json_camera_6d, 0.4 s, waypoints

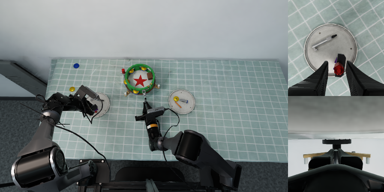R 10 47 867, -23 -77 60, -97 21 -10, 8. L -269 44 797, 23 8 97, 80 55 -23, 29. Camera 851, 0 -39 -92
{"right": {"position": [0.010, 0.047, 0.867], "rotation": [0.048, 0.602, 0.797, -0.973, 0.209, -0.099], "gripper": 0.008}, "left": {"position": [-0.269, 0.044, 0.797], "rotation": [0.556, -0.828, -0.064, 0.800, 0.555, -0.230], "gripper": 0.029}}

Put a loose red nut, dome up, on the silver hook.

{"right": {"position": [0.010, 0.047, 0.867], "rotation": [0.048, 0.602, 0.797, -0.973, 0.208, -0.098], "gripper": 0.000}, "left": {"position": [-0.266, 0.046, 0.800], "rotation": [0.558, -0.826, -0.072, 0.797, 0.559, -0.230], "gripper": 0.030}}
